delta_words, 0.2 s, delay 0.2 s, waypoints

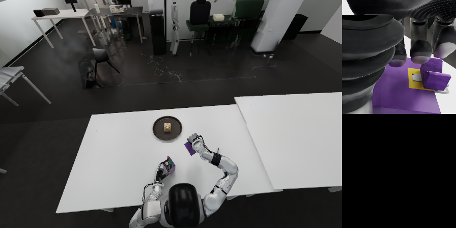R 136 848 435, 29 96 2, 43 -11 -90, 68, tips -13 -62 135, -13 -146 129, 4 -79 86, 19 -84 84, 33 -87 74. L -52 1001 331, 79 26 55, -57 0 82, 69, tips -18 58 138, -20 142 132, -1 79 85, 14 83 83, 28 83 77. Camera 1062, -1 77 64, 100 2 0

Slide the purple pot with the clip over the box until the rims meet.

R left 18 up 12 near 10 tipnear 5 ccw 1 tipleft 11 close 43i500500500m500500500r500500500 L right 0 tipaway 0 close 43t500499500i500500500
